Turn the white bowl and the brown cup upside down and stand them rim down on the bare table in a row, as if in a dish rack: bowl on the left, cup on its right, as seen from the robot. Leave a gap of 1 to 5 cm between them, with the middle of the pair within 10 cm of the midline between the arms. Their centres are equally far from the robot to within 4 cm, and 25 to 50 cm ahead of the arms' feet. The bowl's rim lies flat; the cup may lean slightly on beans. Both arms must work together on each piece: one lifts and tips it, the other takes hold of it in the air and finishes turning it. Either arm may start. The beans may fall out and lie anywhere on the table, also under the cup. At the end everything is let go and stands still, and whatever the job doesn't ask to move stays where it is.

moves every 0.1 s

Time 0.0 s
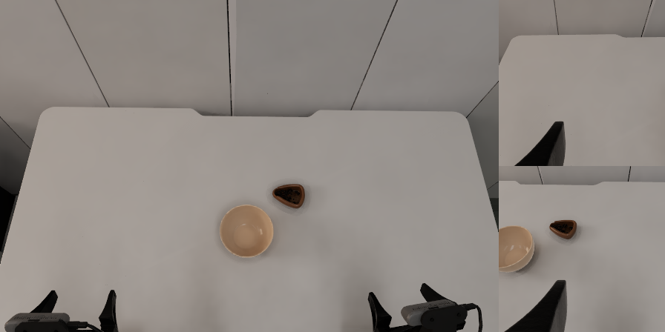C565 R572691277481556581598510517100 L428687274499547588600497502100

R498496502497499501492
R496493505494499502492
R491485513488497503488
R486480520483496504491
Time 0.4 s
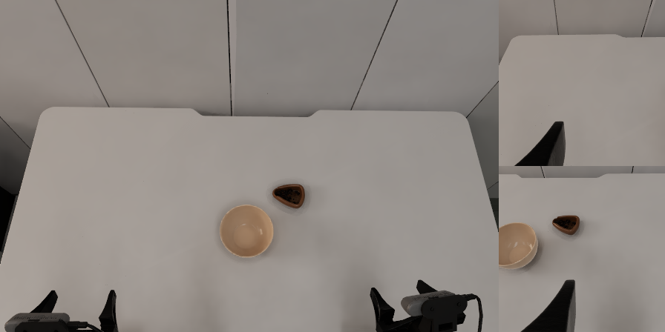C565 R570689279478562575598513517086 L428687274499547588600497502100

R481480528481495505487
R478483532480496505491
R482489526484497504500
R481495528484498503491
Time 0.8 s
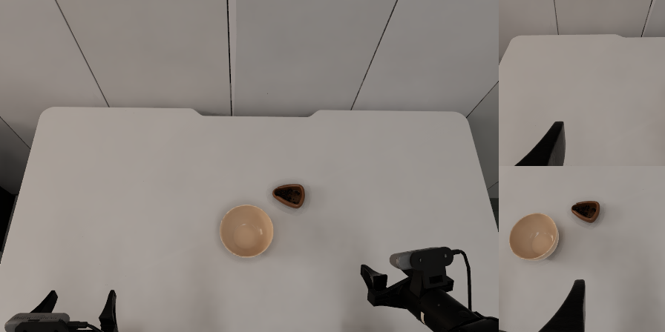C565 R564683288472575560596522518073 L428687274499547588600497502100

R481499531484498501491
R479500532484497501500
R477504532484498502492
R476509532484498501492
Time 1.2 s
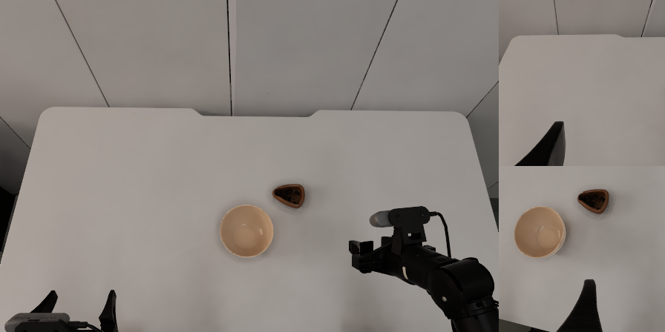C565 R557684299470584545595525516061 L428687274499547588600497502100

R474512533484498501500
R481509523488499501500
R481512521489499501491
R478517522488499500491
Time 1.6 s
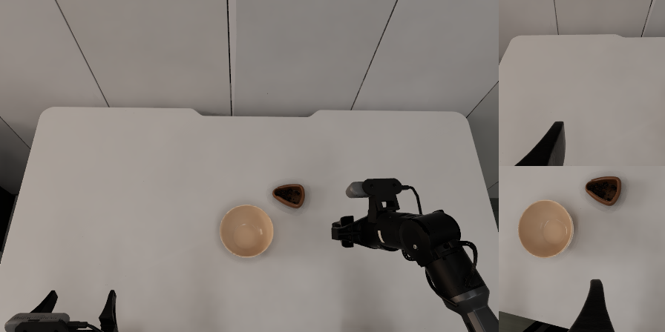C565 R549689308470591530595527513051 L428687274499547588600497503100

R475521526486498500500
R480517520489499500500
R480519518490499499494
R478523518489499499494
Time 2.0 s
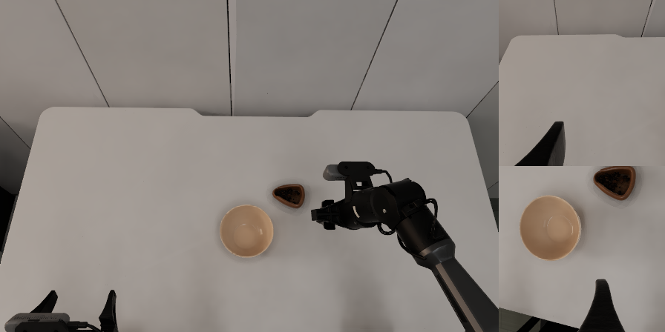C565 R543695315471594519595528511047 L428687274499547588600497503100

R475528520487499499500
R481522515490500499500
R481524512490500499500
R479527512490499498500
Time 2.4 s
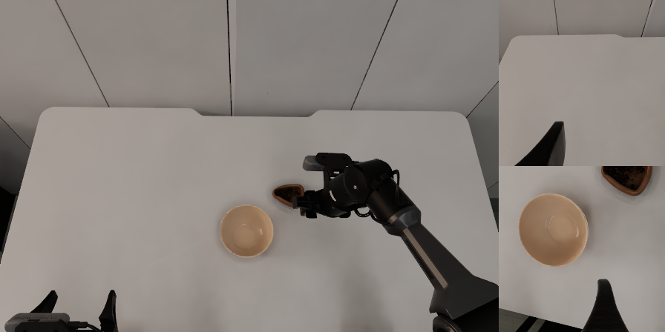C565 R536704320472596508596527509045 L428687274499547588600497503100

R476533513488499498500
R482526509491499499500
R483527507491500499500
R481530507491500498500
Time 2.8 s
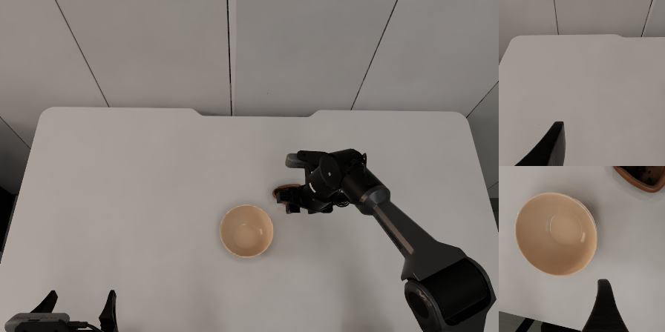C565 R529715324475597498597525506045 L428687274499547588600497503100

R478536508489500498500
R483529505491500498500
R486527502492500498500
R487525500493500498500
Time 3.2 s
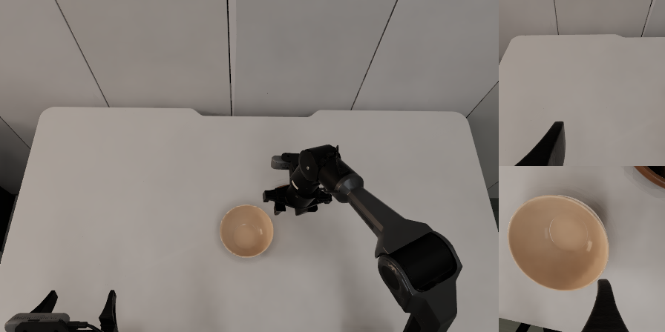C565 R524724326477597490597523504045 L428687274499547588600497503100

R487524500493500498500
R489522500493500498500
R491518500495500499500
R493513499496500499500
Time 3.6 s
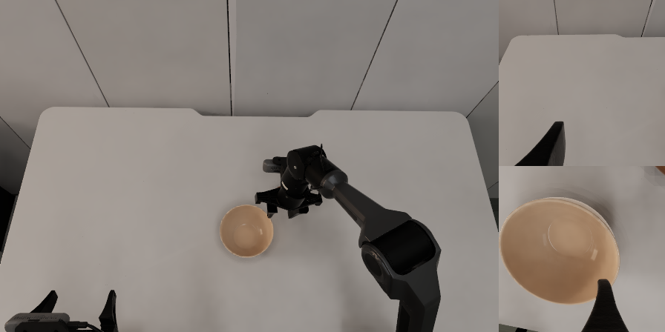C565 R521731326480597485598521503045 L428687274499547588600497503100

R494510498496500499500
R494509499497500500500
R495509498497500500500
R496509497497500499500
